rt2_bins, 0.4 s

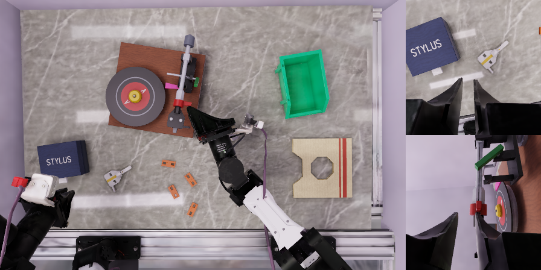R 419 30 158, 94 34 -7, -10 5 -99, 24. L 216 344 192, 62 -13 -77, -21 -98 0, 14. Camera 359 1 856, 0 1 -100, 0 -100 -1

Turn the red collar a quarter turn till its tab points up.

0 135 131 128 127 128 127 185 128 128 128 128 128 128 212
